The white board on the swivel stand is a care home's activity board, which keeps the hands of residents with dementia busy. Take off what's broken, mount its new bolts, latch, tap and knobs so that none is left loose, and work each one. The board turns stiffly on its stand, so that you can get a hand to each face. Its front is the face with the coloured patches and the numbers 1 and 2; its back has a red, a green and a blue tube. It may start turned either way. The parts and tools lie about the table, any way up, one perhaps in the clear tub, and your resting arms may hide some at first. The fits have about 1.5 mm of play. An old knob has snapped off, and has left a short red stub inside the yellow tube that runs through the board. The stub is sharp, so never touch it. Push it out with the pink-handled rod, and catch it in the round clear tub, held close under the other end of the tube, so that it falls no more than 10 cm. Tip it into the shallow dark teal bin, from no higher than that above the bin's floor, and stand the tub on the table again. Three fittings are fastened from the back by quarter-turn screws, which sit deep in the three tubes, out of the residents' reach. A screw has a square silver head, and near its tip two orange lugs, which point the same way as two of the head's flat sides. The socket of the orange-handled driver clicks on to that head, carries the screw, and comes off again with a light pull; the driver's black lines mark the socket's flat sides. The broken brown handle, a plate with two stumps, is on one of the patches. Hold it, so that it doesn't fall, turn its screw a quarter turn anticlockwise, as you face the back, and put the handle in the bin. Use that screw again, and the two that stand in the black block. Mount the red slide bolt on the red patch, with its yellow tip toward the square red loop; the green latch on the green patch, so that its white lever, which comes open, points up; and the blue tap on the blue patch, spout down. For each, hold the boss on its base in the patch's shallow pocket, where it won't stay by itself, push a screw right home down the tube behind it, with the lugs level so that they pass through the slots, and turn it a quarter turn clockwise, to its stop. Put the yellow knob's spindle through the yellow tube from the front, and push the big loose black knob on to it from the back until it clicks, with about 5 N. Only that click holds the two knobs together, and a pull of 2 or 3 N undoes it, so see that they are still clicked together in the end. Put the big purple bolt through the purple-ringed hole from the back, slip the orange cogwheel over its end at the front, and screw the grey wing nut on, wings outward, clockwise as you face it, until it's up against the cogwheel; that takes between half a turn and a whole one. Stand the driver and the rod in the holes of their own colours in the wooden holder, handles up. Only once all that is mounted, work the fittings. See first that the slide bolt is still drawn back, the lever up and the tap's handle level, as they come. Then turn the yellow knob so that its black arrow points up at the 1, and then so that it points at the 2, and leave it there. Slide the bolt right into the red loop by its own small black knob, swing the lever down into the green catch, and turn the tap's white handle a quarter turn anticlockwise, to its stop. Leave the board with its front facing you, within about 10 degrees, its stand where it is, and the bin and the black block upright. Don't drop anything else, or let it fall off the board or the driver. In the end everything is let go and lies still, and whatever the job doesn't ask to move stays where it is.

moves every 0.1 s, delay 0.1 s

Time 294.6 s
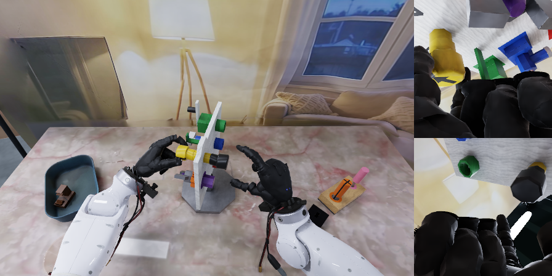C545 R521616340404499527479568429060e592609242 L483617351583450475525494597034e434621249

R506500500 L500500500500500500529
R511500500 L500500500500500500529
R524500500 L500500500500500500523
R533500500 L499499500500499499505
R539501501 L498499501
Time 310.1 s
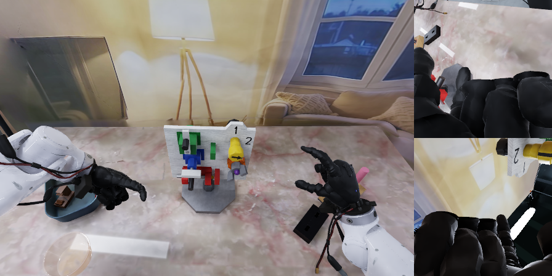C545 R561616339404499527479568429060e595608233 L457634329600492495508599507035e386587258

L508516506490491486500
L509516506490491486500
L509516506490491487500
L510516506490490486500
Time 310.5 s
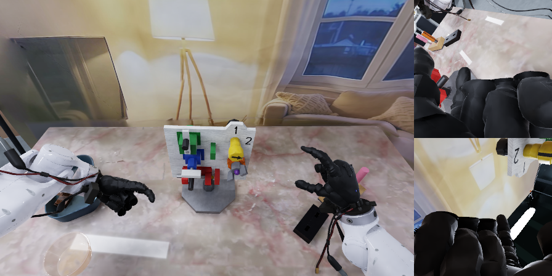C545 R561616339404499527479568429060e595608233 L461639332596473509527596496035e392594258

L515517507491490485500
L518520508492490486500
L523521509493490485500
L526521510493489485500
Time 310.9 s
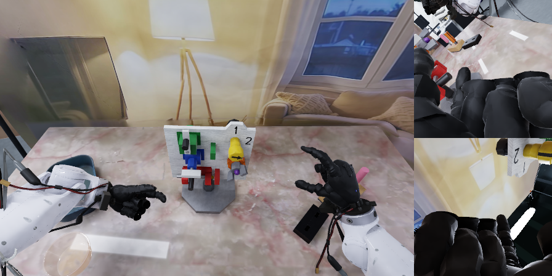C545 R561616339404499527479568429060e595608233 L469645336586455526548587492035e400602259

L527520509493490486500
L523517508495492488500
L518514507496493491500
L509509503497496495500
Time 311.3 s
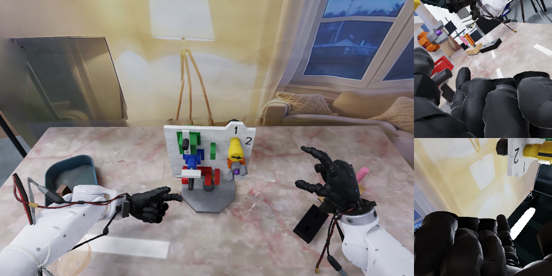C545 R561616339404499527479568429060e595608233 L477651339576446537560579492035e409608259

L508507502498496496500
L508507504498496495500
L510508502498497495500
L507506502498497496500
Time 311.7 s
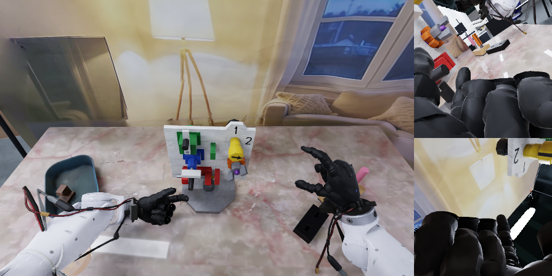C545 R561616339404499527479568429060e595608233 L480654340571443542565576493035e414611260

L506503503499497496500
L505503502499498497500
L505504501499499497500
L505503502499498497500
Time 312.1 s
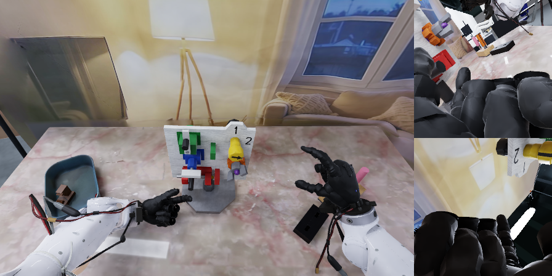C545 R561616339404499527479568429060e595608233 L483655341566440545569572494035e418612261

L505503503499498497500
L503502502
hold
hold
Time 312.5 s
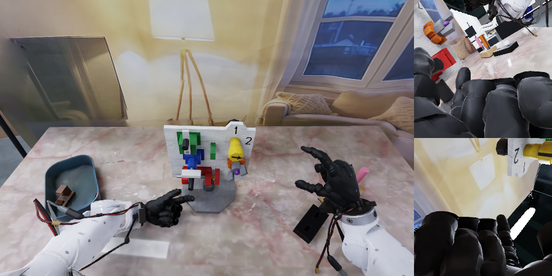C545 R561616339404499527479568429060e595608233 L483656342565439546571571495035e420612261

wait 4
L501500503500499501500
L502499507
L504497511501498500500
L504497513
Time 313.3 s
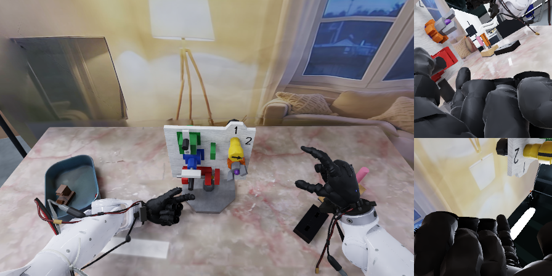C545 R561616339404499527479568429060e595608233 L485655344564439547570571497035e421612263

L504498511501498501500
L503498510
L503498508
L503497507
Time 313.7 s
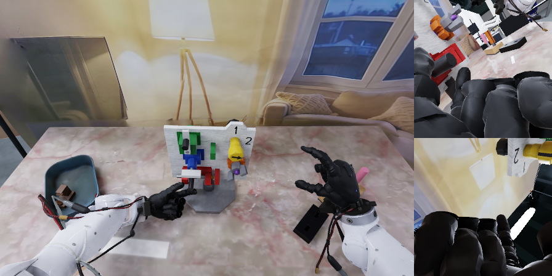C545 R561616339404499527479568429060e595608233 L486654348564439547570572498035e423611266

L503498507
L502499504
L501499503
L502499504
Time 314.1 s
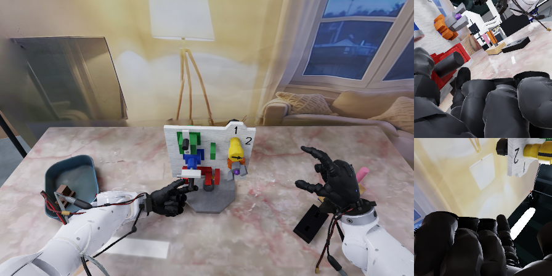C545 R561616339404499527479568429060e595608233 L486654350564439547570571498035e424610267

L502499503
L502500502
L502500501
L502500501
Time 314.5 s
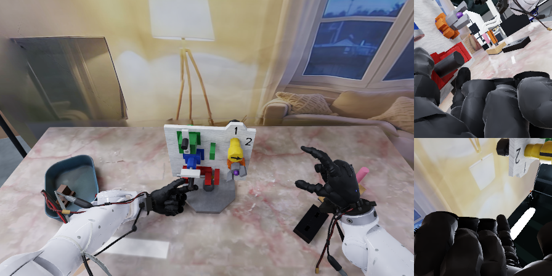C545 R561616339404499527479568429060e595608233 L486654350564439547570571498035e425610268

hold
hold
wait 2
L502499501501499500464
L502499501501499500464
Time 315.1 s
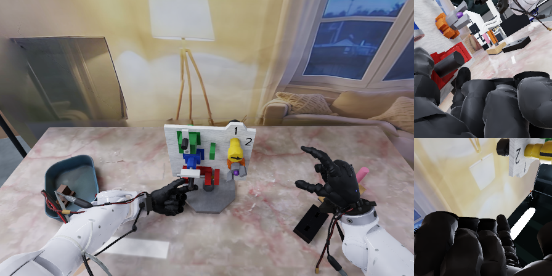C545 R561616339404499527479568429060e595608233 L487653351564439547570572499012e425610268

L501500500500500500491
L500500500500500500490
L500500500500500500490
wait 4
L501500500
L503500500
L506500500
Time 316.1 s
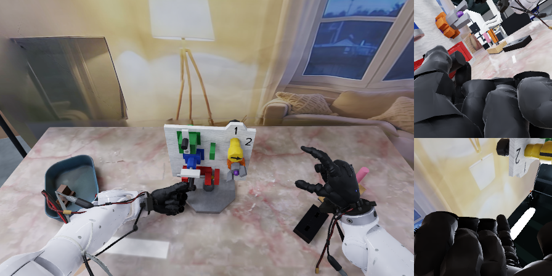C545 R561616339404499527479568429060e595608233 L487653351564439547570572499012e425610268

L508500499
L510500499
L511500500
L511500500
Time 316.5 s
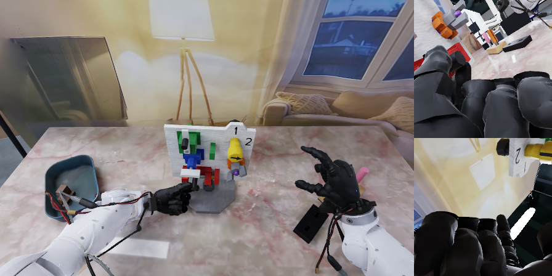C545 R561616339404499527479568429060e595608233 L490654350564439547570572499012e426611267

L509500500
L507500500
L507500500
L508500500
